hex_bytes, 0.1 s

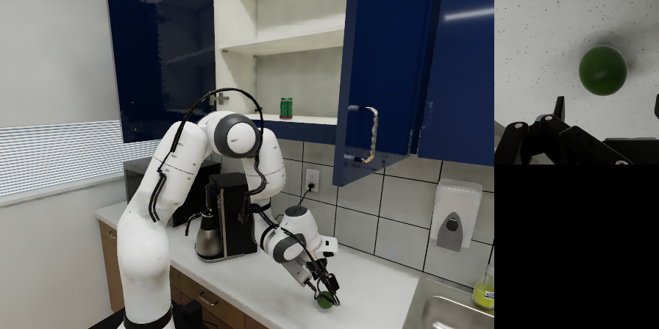R 275 654 835, 35 92 16, -41 0 91, 88. Camera 742, 0 24 97, 100 0 0

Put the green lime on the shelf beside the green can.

800800800800800800012
